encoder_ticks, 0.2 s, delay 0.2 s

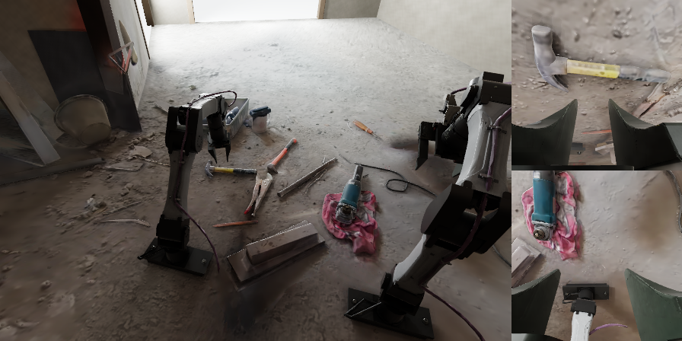R joints -12 86 111 -88 -5 -10, 273 -359 318, 46 0 -89, -2 -100 -1, 87. L joints 5 131 115 -71 3 -18, 426 325 77, 7 -5 -100, 38 -92 8, 42. Camera -381 -52 790, 72 21 -66, 27 -96 0
1910,3026,3305,1048,1987,1937,87,2102,3537,3359,1243,2087,1848,42

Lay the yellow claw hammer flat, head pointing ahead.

1910,3026,3305,1048,1987,1937,87,2143,3542,3361,1211,2035,1158,41
